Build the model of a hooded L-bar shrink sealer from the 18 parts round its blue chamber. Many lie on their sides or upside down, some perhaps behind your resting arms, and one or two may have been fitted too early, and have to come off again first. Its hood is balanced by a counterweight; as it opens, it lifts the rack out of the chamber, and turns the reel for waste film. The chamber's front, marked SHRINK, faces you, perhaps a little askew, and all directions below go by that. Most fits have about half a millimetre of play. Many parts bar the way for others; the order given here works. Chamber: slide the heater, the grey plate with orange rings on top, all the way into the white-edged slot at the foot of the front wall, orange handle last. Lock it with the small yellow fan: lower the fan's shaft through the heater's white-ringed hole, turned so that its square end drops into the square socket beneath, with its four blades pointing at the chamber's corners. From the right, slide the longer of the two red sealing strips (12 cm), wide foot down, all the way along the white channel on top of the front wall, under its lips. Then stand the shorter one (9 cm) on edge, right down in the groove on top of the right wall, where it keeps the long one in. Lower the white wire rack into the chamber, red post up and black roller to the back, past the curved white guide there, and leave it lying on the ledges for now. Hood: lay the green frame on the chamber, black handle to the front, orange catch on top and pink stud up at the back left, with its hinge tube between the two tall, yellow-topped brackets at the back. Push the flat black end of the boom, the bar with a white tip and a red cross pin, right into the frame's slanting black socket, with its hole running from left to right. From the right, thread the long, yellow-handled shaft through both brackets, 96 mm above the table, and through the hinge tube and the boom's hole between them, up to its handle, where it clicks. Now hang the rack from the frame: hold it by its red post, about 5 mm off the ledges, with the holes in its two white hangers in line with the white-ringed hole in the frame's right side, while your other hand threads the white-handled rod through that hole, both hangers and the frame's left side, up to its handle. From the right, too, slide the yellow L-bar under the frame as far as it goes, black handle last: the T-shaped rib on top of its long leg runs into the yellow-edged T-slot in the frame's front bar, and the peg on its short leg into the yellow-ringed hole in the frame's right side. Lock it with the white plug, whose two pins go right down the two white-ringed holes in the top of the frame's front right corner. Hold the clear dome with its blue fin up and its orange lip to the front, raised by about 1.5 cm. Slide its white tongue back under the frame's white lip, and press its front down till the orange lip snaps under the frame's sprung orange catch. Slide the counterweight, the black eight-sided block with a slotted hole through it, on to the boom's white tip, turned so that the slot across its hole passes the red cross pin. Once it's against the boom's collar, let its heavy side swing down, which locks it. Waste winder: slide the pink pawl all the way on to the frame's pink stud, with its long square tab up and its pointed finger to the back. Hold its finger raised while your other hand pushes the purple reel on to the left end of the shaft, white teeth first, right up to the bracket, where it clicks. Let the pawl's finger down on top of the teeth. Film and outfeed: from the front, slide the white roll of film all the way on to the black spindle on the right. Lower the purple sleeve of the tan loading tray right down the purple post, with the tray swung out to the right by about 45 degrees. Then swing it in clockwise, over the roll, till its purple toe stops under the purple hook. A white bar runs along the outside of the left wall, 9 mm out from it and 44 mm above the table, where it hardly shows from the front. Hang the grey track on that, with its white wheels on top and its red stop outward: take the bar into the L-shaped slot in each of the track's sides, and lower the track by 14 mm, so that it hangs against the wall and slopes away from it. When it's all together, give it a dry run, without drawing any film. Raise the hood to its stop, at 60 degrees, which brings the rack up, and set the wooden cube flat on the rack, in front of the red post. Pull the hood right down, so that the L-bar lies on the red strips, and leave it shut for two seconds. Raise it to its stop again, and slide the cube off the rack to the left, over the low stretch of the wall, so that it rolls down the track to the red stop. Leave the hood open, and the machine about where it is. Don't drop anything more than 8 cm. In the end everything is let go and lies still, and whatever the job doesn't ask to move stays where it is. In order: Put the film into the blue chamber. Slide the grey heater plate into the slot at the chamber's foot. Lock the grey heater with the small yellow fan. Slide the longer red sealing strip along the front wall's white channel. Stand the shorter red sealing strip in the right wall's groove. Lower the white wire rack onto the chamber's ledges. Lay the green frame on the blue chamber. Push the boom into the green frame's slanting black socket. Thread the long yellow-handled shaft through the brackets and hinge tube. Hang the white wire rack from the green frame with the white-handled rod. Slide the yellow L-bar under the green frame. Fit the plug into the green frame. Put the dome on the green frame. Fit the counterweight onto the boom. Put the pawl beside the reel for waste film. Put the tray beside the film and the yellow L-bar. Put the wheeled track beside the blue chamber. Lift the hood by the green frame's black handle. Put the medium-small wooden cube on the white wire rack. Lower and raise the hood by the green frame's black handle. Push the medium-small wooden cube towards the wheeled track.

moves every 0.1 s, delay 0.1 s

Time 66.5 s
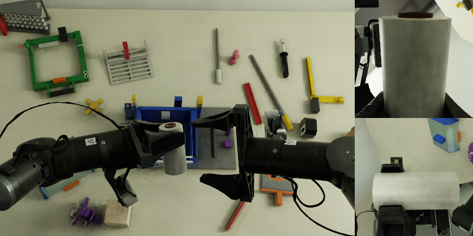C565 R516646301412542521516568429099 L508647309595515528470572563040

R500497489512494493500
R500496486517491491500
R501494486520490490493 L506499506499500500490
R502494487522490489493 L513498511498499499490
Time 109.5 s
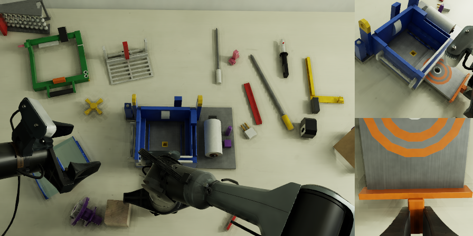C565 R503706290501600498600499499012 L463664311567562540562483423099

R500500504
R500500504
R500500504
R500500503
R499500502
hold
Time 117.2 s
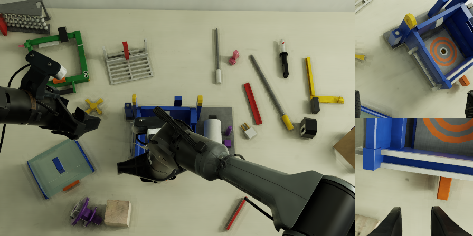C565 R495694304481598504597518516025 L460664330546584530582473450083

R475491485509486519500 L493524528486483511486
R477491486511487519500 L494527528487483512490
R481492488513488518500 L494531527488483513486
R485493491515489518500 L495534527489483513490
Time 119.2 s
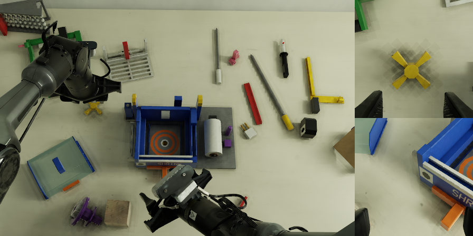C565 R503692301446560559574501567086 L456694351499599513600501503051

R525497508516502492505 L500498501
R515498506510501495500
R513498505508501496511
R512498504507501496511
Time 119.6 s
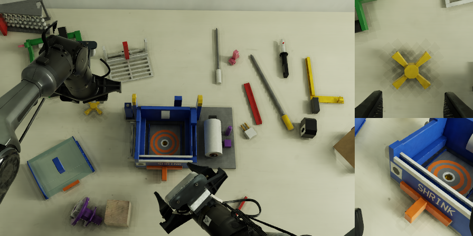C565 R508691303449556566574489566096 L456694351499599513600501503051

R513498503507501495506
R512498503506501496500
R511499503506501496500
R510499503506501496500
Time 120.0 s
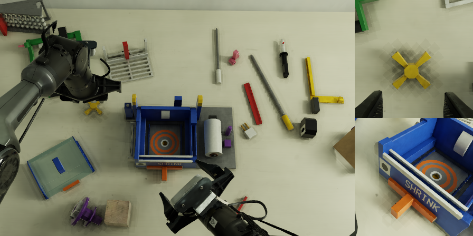C565 R511691303451554569573482566099 L456694351499599514600501503051

R510499503506501496500
R510500503505502497500
R507500502503502498500
R504500502
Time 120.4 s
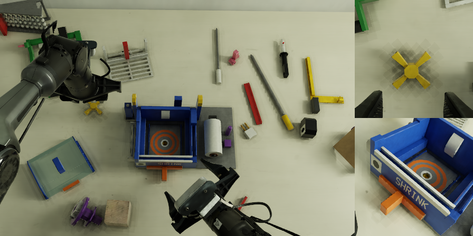C565 R514690304453552572573477564099 L456694351499599514600501503051

R502501501
R502501501
hold
R502501501
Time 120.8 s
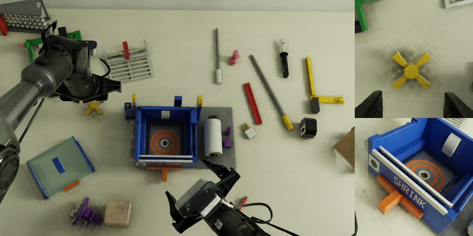C565 R514690304454552572573477564099 L456694351499599514600501503051

hold
hold
hold
hold
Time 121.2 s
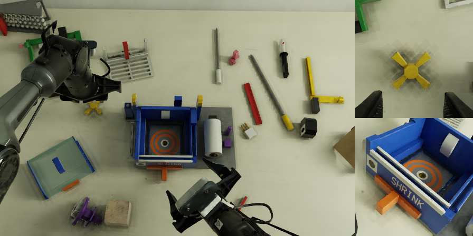C565 R514690304454551573574476563099 L456694351499599514600501503051

L500508501
L499515503
L498527504499499500500
L496538503
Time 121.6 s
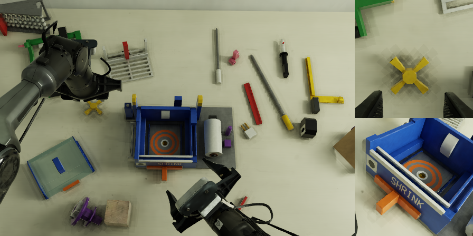C565 R514690304454551573574476563099 L456695353499599516600500503051

L497538501497499501500
L497533500
L497525499
L497521499
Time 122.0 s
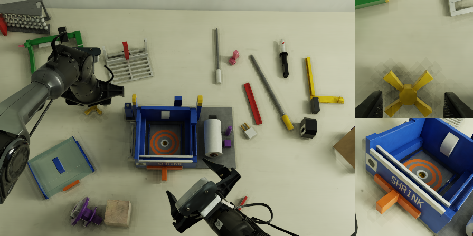C565 R515690304454551573574476563099 L456705354499599515600501503051

L497516498498499500484
L497512497498499500484
L497509496498499500492
L497508496
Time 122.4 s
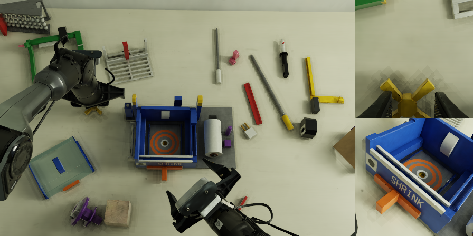C565 R515690304454551573574476563099 L456707355499599516600500503036

L497507495
L497507495
L497506496498499500490
L498504498498500500490
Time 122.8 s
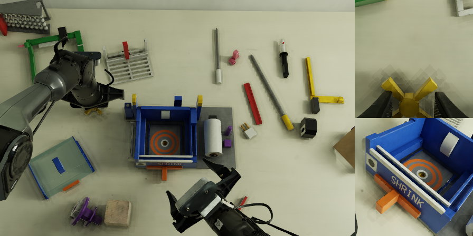C565 R515690304454551573574476563099 L455708354499599514600501503029

L499502499499500500495
hold
hold
hold
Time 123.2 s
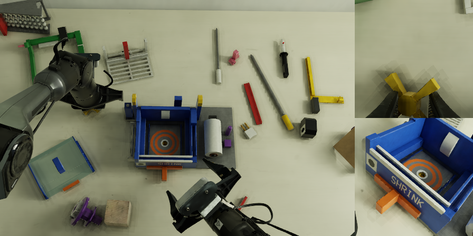C565 R515690304454551573574476563099 L455709353498599514600501503027

L501499500500500500473
L501499500500500500473
L501499500500500500476
L501499500500500500476
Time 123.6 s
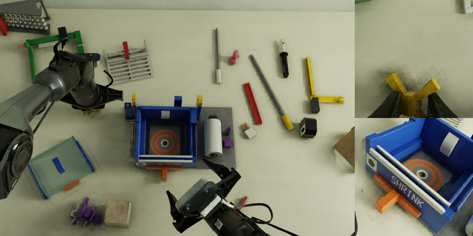C565 R515690304454551573574476563099 L455708354498599513600501504025

L501499500500500500476
L501490500
L501480500
L501468500
L500460500
L500469501
L500483501
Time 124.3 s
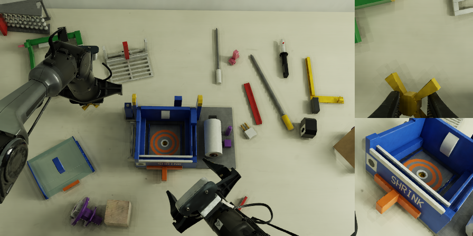C565 R515690304454551573574476563099 L455699353498599513600501504025

L500493500
L500496501
L500496501
L500496501
L500497501
L500497501
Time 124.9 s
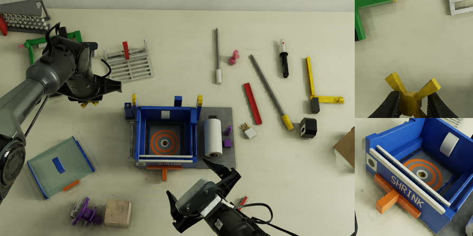C565 R515690304454551573574476563099 L455698353498599513600501504025

hold
hold
hold
hold
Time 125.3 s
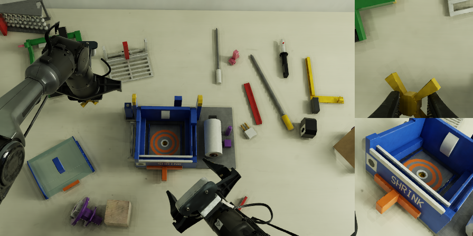C565 R515690304454551573574476563099 L455697353499599513600501504024

hold
L505491494501502500508
L511482488503504500500
L520467479505507500500
L529458471507509499500
L541456474510507496500
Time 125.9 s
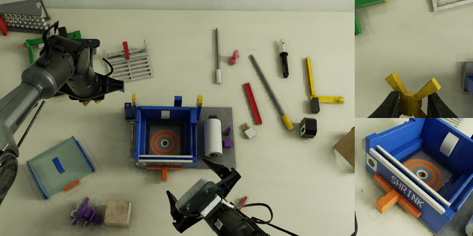C565 R515690304454551573574476563099 L463685348502598521600498496025

L549459481511505493500
L550472491509502492500
L547483498507499491500
L546488503506498490500
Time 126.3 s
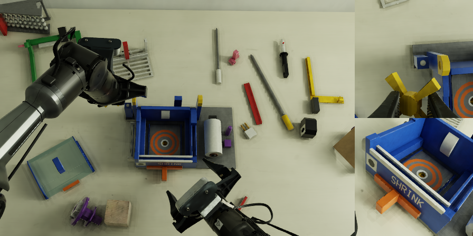C565 R515690304454551573574476563099 L478675344511595530599491493025

L534493504504498492500
L535499499502498492500
L539505494500497492500
L545507491499496491500
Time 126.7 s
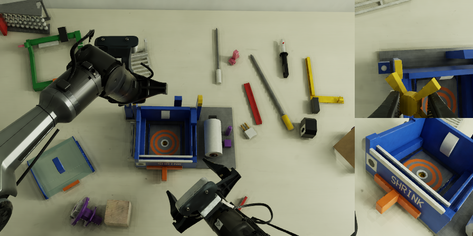C565 R515690304454551573574476563099 L489673343517593532598483495025

L534506494499497493500
L523516489496498499500
L515527483493499504500
L512536478490499507500
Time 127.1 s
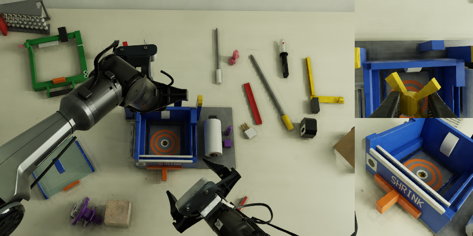C565 R515690304454551573574476563099 L497678338519594528598481498025

L508531481492500507500
L505535485492500509500
L504538488493500510500
L504540489493500510500
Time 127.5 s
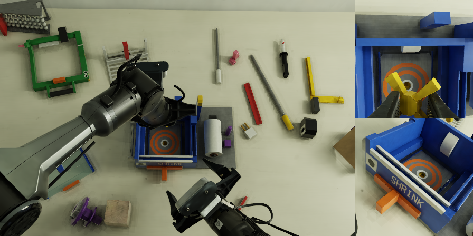C565 R515690304454551573574476563099 L499688333510597520599490499025

L505536490494500509500
L503523495496500506500
L502519497498500505500
L501517498498500504500
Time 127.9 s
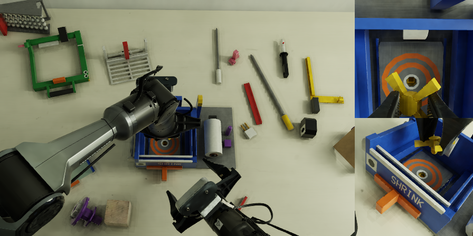C565 R515690304454551573574476563099 L500695331505599516600495500025

L502518498499500504500
L502518498499500503500
L502516498499500503500
L502514499
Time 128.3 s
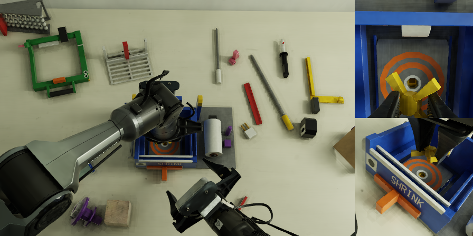C565 R515690304454551573574476563099 L500699330502599514600498500025

L502514500
L502513500500500502500
L502512500
L501510500
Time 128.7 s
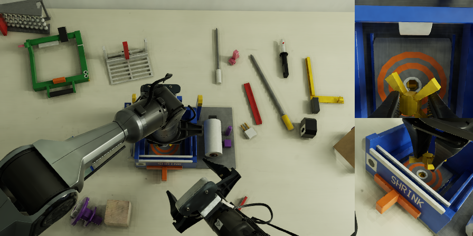C565 R515690304454551573574476563099 L500702329500599513600500500025

L501507501
L501505501
L502505501
L502505501
L501504501
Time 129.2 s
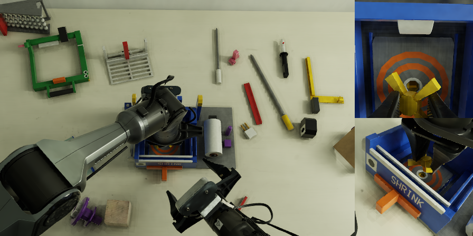C565 R515690304454551573574476563099 L501703329499599513600501500025

L501502501
hold
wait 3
L499501499502499507500
L498502499504498513500
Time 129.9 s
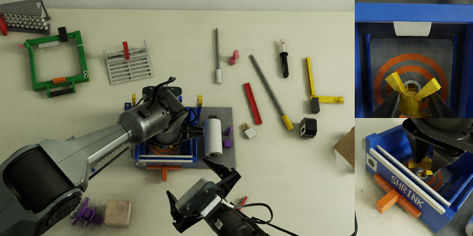C565 R515690304454551573574476563099 L502703330497599516600503500025

L496503498506496518500
L493504497506495521500
L493502498504496515500
L494500498502498509500
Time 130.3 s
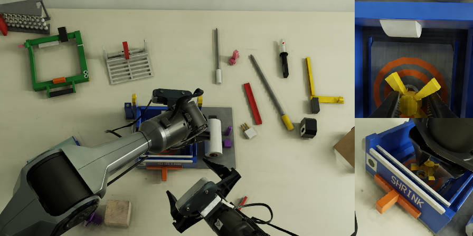C565 R515690304454551573574476563099 L502704330480595522598520504025

L495499498500499504500
L495499499
L495500499
L495500499
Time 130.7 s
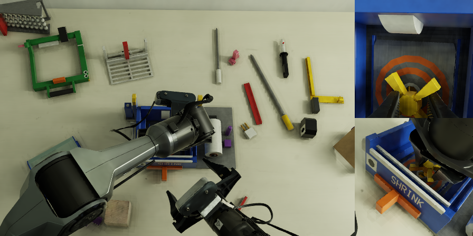C565 R515690304454551573574476563099 L502704329478595523598521504025

L496500499
L497500500
hold
hold
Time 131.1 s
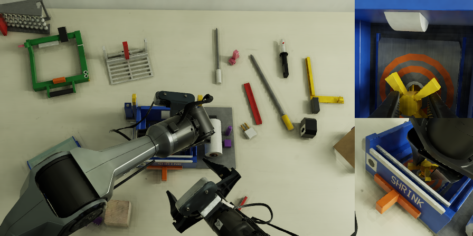C565 R515690304454551573574476563099 L501704329477595522597523504025

hold
L499500501
L499501502
L497502503500499499500
L496503503
L498504502
L499505501
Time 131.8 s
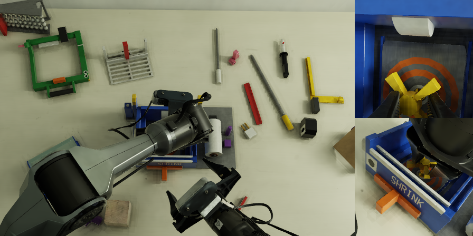C565 R515690304454551573574476563099 L499704330476595521597523505025

L500506500
L500508499
L501509499
L501509499
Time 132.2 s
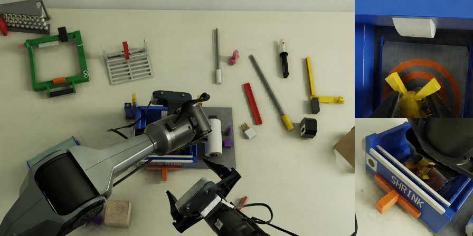C565 R515690304454551573574476563099 L499706330477595521597523505025

L501507499
L500506499
L500506499
L500506499
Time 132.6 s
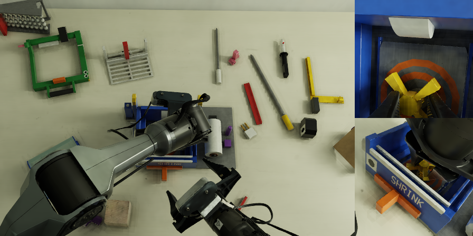C565 R515690304454551573574476563099 L500706330477595522597522506025

L500506499
L499506499
L498504499
L500500500
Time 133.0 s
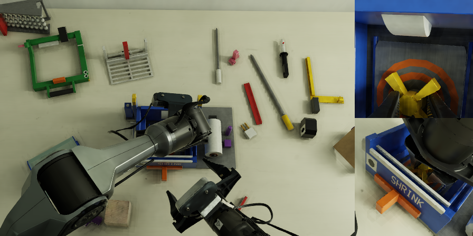C565 R515690304454551573574476563099 L500707330478595522598522505025

hold
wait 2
L500500500500500500514
L500500500500500500513
L500500500500500500507
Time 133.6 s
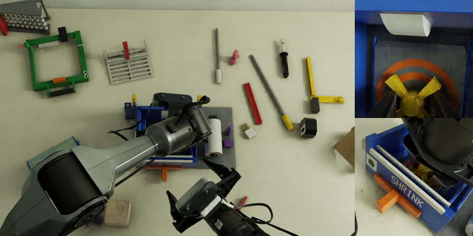C565 R515690304454551573574476563099 L499707330477595522597523505037

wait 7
L500494500
L499489500
L500478500500500493500
L502467501501501486500
L499455501503503482500
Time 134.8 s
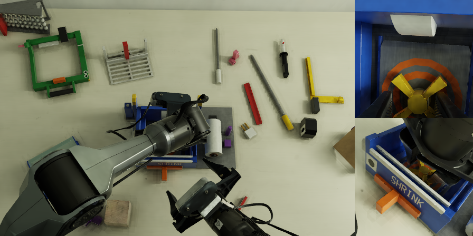C565 R515690304454551573574476563099 L499702330484596521599515505037

L497451501504505481500
L496461500504505486500
L493462498505506489500
L489461496507507491500
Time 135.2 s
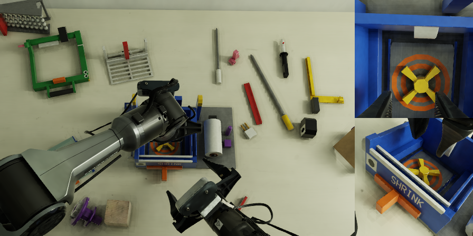C565 R515690304454551573574476563099 L498692330499597525600501502037

L486457495508508491500
L484454495510509491500
L482455493510509491500
L481455491511509491500
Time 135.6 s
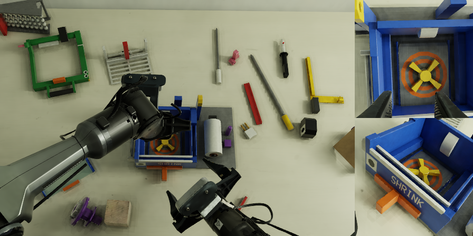C565 R515690304454551573574476563099 L492677328512593534599491492037

R495496503498500502500 L480457489512509492500
R490493505497500504500 L479458488513510492500
R486491506496500506500 L479461488513509493500
R474475514493499512500 L475460484515510493508
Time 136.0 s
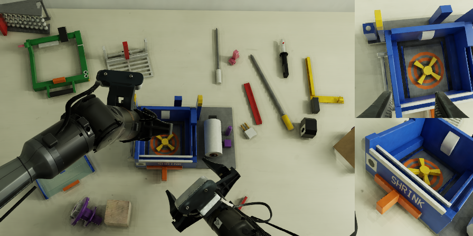C565 R513690305454552572574478563099 L486667324522588542597485482037

R465461521490499517500 L471459480518510492508
R466454524490499517500 L473463479518510493515
R473454522492498514500 L476469481517508494512
R480458521494498512500 L479474483515507495506
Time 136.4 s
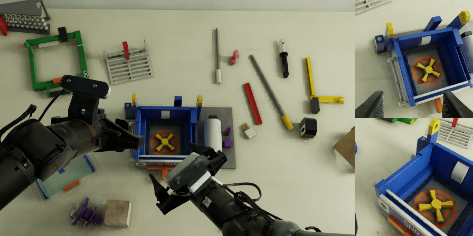C565 R504679312446551567576496564099 L477656318533578554593481470055

R487469515496498508500 L486481488511505497500
R491469518496499506495 L487483488511505497511
R495466522496499505495 L485483486513505497511
R496460527496499505500 L481482483515505497506
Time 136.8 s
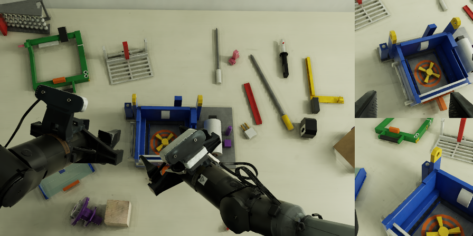C565 R500671318442551564576506564095 L471651314538570560591482463065

R497467520497499504500 L487485487512504498500
R503473523496500501491 L487486487512503498512
R510478529494501499491 L485487486514503498512
R514477535493502497500 L482486483516504498506
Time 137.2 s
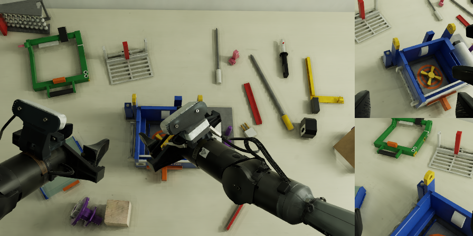C565 R502662328442553561577511563087 L465648309543559568589486457077

R519487536491503495491 L482488483517504498511
R523499535489505492491 L483489482517504498511
R527507535489505489500 L484490483518503499506
R529512532488506489491 L485492483518503499512
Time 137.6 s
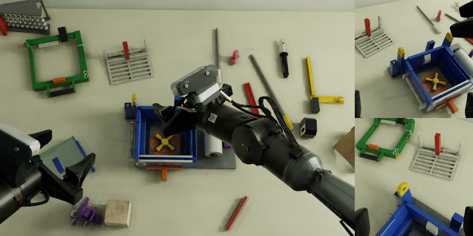C565 R509662340450564557581512558076 L459645303546546576587492451091

R532515530488506490491 L485494484518502500512
R531515526488506490500 L486495485517502500506
R532517524488507491491 L491494490512501500500
R534519522488507491491 L495494495507501499500
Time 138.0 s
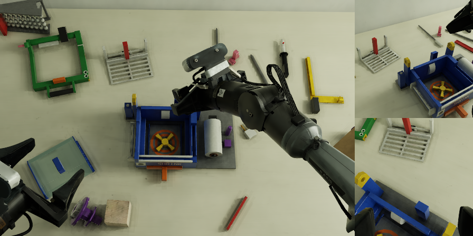C565 R518668348461577551586510551064 L456645299547534581586500450099

R534519521488507491500 L498494498504501499500
R535520518488507491491 L499495499503501499500
R536520517488507491491 L499495499503501499500
R536520515488507491500 L499495500
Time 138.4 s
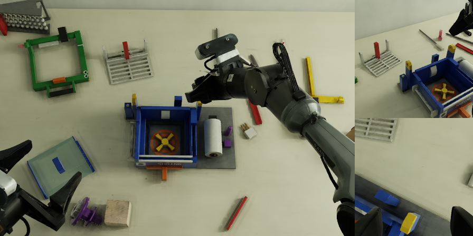C565 R529676354472586542590508543053 L455644298547533582586501450099

R537520513488508492491 L499496500
R538520512488508492491 L499497500
R538520511488508492500
R539520509488508492493
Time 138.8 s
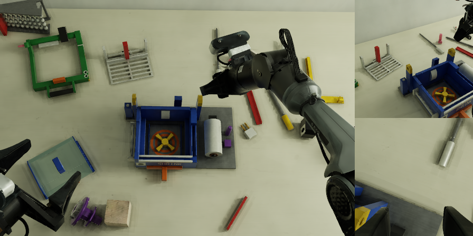C565 R540684357483593532594506535043 L455643298547531582587501450099

R540519506488509492493
R538518505488508493500
R528511503492506495500
R524508502493505495500
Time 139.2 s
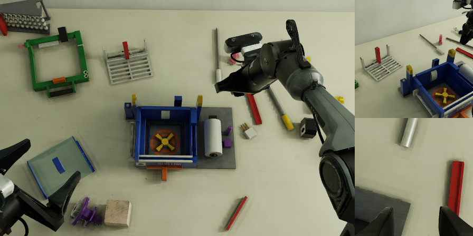C565 R549691358490597522596503528038 L455643298547531582587501450099

R521506501494505496500
R521505501494505496500
R520504501495505496500
R518502501495504497500
